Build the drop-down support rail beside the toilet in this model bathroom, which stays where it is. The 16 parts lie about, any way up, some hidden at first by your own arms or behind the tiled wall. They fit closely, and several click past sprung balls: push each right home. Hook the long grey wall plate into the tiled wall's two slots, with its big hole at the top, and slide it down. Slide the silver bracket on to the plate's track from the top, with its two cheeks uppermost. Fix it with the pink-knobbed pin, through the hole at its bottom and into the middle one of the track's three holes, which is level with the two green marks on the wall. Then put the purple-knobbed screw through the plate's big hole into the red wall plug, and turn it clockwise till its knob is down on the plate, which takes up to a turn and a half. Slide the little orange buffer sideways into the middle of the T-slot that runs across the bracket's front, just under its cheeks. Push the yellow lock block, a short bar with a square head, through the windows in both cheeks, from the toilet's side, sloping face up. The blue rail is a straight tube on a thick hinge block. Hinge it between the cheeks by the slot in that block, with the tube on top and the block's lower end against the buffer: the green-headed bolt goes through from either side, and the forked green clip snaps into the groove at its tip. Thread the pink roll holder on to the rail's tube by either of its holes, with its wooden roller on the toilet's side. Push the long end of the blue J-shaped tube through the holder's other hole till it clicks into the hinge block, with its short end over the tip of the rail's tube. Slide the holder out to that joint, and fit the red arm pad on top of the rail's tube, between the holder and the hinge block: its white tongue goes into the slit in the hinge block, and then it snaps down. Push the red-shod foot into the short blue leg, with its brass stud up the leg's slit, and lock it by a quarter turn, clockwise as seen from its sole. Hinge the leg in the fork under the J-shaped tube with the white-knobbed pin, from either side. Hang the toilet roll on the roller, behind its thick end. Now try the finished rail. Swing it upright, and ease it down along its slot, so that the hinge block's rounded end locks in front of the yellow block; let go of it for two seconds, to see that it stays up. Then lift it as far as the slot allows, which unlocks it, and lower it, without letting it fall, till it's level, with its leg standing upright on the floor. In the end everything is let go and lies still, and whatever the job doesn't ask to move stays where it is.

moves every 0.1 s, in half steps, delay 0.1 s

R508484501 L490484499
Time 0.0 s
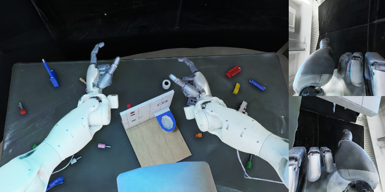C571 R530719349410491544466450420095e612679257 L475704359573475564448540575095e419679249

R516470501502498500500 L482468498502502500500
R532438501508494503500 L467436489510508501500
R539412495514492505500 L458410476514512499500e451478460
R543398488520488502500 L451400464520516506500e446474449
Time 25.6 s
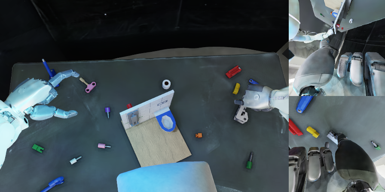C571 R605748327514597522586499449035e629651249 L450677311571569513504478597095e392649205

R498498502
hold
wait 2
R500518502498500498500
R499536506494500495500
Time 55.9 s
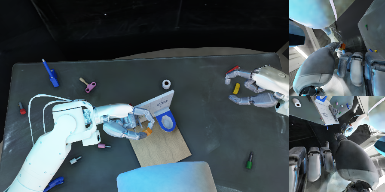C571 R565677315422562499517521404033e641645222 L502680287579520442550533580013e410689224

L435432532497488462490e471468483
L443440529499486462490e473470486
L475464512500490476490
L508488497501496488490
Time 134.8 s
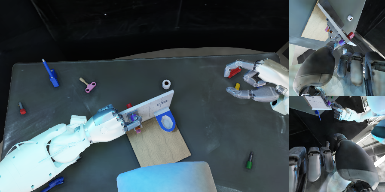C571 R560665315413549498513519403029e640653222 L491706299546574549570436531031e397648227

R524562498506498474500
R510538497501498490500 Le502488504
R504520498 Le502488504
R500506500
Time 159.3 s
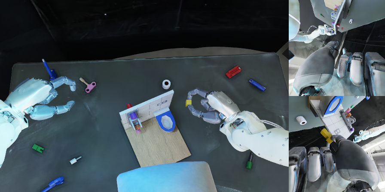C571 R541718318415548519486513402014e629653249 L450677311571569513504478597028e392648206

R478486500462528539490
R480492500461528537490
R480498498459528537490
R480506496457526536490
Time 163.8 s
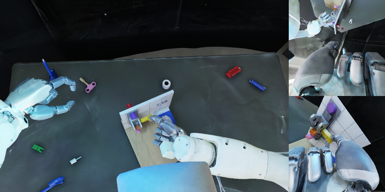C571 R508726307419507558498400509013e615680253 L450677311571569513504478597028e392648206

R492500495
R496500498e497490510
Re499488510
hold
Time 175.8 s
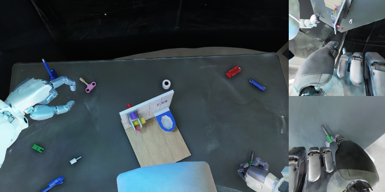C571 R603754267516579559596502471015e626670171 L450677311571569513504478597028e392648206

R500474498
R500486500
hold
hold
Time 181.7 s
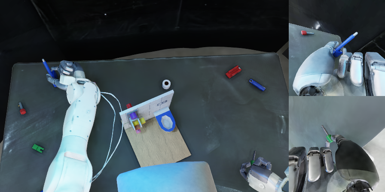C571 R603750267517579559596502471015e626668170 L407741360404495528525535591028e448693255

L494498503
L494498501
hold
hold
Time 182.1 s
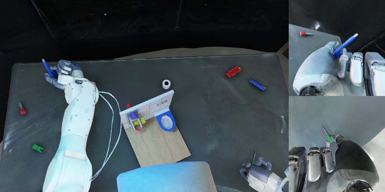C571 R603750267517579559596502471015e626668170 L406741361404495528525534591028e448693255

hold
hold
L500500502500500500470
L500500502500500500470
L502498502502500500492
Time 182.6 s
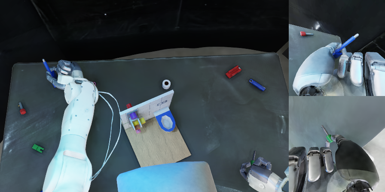C571 R603750267517579559596502471015e626668170 L406741361404495528525535591009e448692256

L502500500500500500492
L500500500500498500492
hold
hold
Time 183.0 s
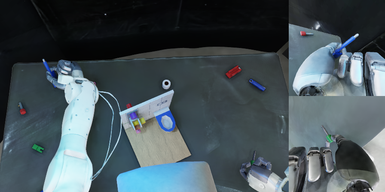C571 R603750267517579559596502471015e626668170 L406741361404495527524534591009e448692256

hold
hold
L500492500
L500484500
L498474498
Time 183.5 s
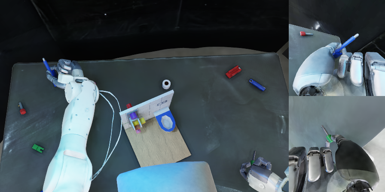C571 R603750267517579559596502471015e626668170 L406740361404495527524534591009e448692255

L498468498
L498470498
L498474500
L498488500
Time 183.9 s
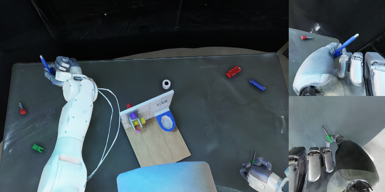C571 R603750267517579559596502471015e626668170 L406733361404495527524534591009e444694253

hold
hold
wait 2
L513490507500504500492
L527478516500508500492
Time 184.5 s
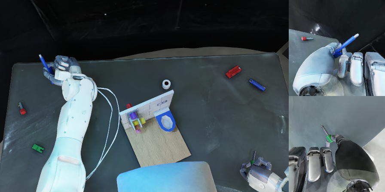C571 R603750267517579559596502471015e626668170 L407732361404495528525534591009e443694253

L551460535504514500492
L574444549508520499492
L589438556508526501492
L592436554508526503492
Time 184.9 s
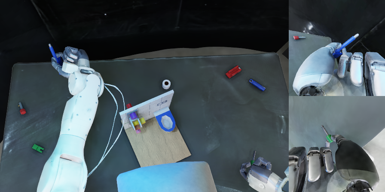C571 R603750267517579559596502471015e626668170 L419723369408494539536531588009e445693254

L596434553510526503492
L596434551510528503492
L598432545510528503492
L599430541512528505492
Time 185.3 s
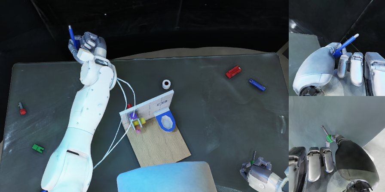C571 R603750267517579559596502471015e626668170 L439709380418489556552527581009e449689258

L601432535511528507492
L602432531509528507492
L604430525511528507492
L605428521511528507492
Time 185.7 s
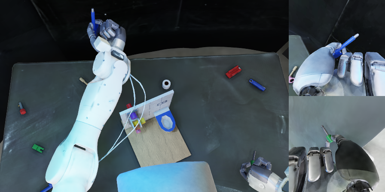C571 R603750267517579559596502471015e626668170 L460695387432480571567524570009e453686262

L605432515509530509492
L608430509511530511492
L608432503511530511492
L609432497511530511492
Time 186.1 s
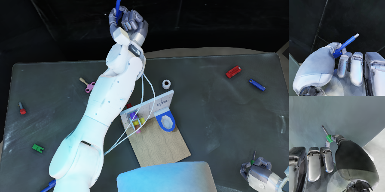C571 R603750267517579559596502471015e626668170 L483680390451470582579524556009e456682264

L609436492511530513492
L610438486513532513492
L610442478513532515492
L609446473511530517492
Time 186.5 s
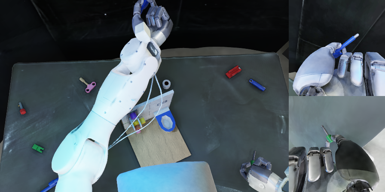C571 R603750267517579559596502471015e626668170 L506667388475459588588529539009e459678267

L611448466511532517492
L610452457510534519492
L607462449510534521492
L607468443512534523492
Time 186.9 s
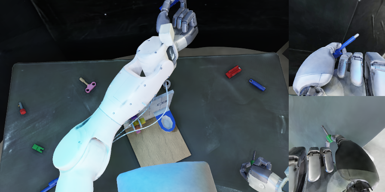C571 R603750267517579559596502471015e626668170 L530657380503451587590539519009e461674269

L604478435512536525492e493470511
L601486429510536527492e491468511
L589500422509534531492
L586510413509536533492
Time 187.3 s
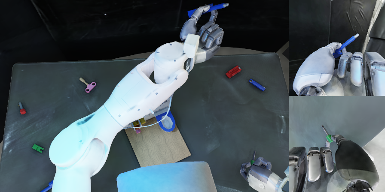C571 R603750267517579559596502471015e626668170 L552653365536448578583556499009e460669270

L572526408509536537492
L563538403509536539492
L543554403506534541492
L528564404506532541492
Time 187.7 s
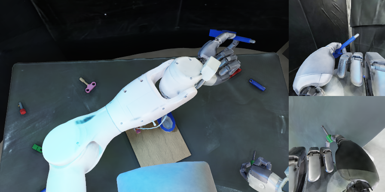C571 R603750267517579559596502471015e626668170 L567660345568459561561578483009e456665271

L506572408506530541492
L492578409504528541492
L473582415502526540492
L461582418500524540492
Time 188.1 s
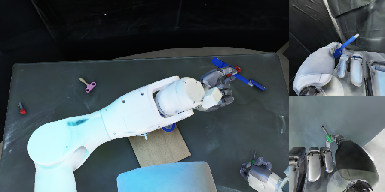C571 R603750267517579559596502471015e626668170 L568677325589482541529593476009e449660271

L446578427501520538492
L438576428501518536492e455448492
L430572432499516534492e455442488
L423566435497516532492
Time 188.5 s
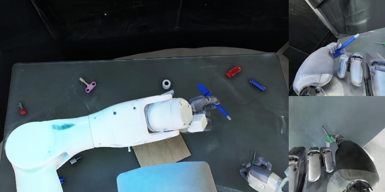C571 R603750267517579559596502471015e626668170 L556694308596509527498597474009e439652269

L415562434497514530492
L413558436498512528492
L409552436496510526492e458446474
L407546434494510524492e462436473
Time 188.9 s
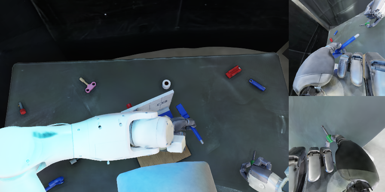C571 R603750267517579559596502471015e626668170 L538707293594531516474593473009e429644265

L405540435494510522492
L403538433494508520492
L412530446495506516492
L419526457495504512492e469456461
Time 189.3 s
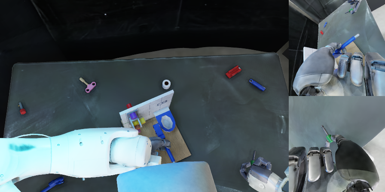C571 R603750267517579559596502471015e626668170 L518716279588546508458586472009e420635258

L442520479e486456475
L464512503504500500492
L484504505
hold
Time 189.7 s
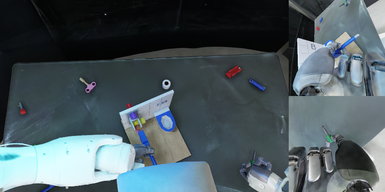C571 R603750267517579559596502471015e626667170 L507720275587549507454584472009e416629252

hold
hold
R490484503504498502490
R481470506508496503490
R448466526513486513490
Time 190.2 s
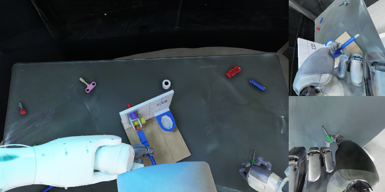C571 R602747267515578561596503472015e626668170 L507720275587549507454584472009e416629252

R414466543518478524490e521512536
R397468553520474528490
R393472553519472530490
R391468553519472532490
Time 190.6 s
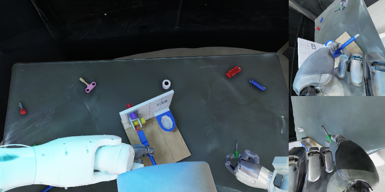C571 R583741276491570571597523490015e629671178 L507720275587549507454584472009e416629252

R391466551517472532490e524528588
R404466546518472526490e522520590
R416468539516472520490
R427468534515474515490
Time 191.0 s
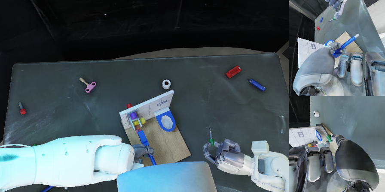C571 R561734286462556574589543514015e633678194 L507720275587549507454584472009e416629252

R433470530515476513490e493530562
R437472527515476509490e494520564
R444472525516476505490
R442474521518474502490
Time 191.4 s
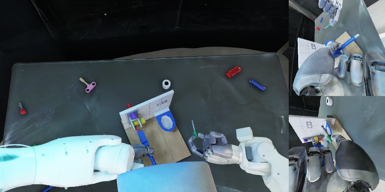C571 R547728292444544570581547535015e631684207 L507720275587549507454584472009e416629252

R440476517518474500490e496500572
R443476513520472496490
R447478513525468490490
R449482510529466485490e500462592
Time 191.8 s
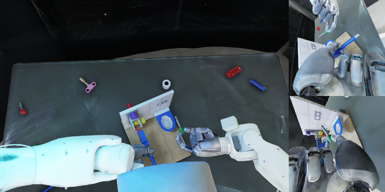C571 R534724294431536563572539557015e629685221 L507720275587549507454584472009e416629252

R455484508532466479490
R465490511536464475490
R473494512539462471490e489442583
R488496517541464467490e490434573
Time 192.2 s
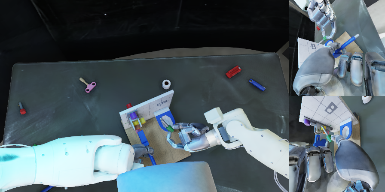C571 R525723295421535551557510581015e628676238 L507720275587549507454584472009e416629252

R498498520543466466490
R506498523545468468490
R512498525545468468490
R517498530545468468490
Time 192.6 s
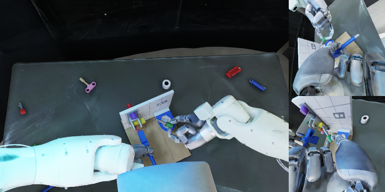C571 R526723300419540543532470590015e626664250 L507720275587549507454584472009e416629252

R519494532545468470490
R513492531545468472490
R507492531547468472490
R492492523546464478490e479446530
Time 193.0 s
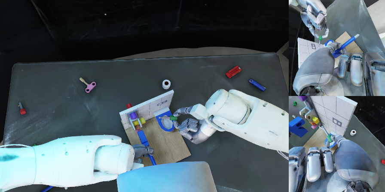C571 R529722306419545538501436577014e623655256 L507720275587549507454584472009e416629252

R476490518546460482490e471440534
R451490506541464490490
R429498488532468497490
R441502483518480500490
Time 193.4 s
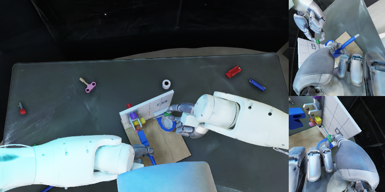C571 R522721309415543530475417550014e618647262 L507720275587549507454584472009e416629252

R459502482506492501490e470480523
R481502490e481476514
R494498499
hold
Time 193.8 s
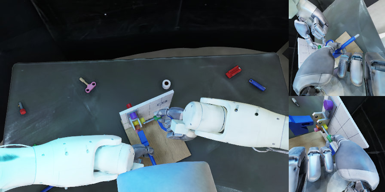C571 R515721306413542527472414543014e613646266 L507720275587549507454584472009e416629252

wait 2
L500500504498498502493
L497500508496498502493
L495500508
L497500506498500500493e516476505
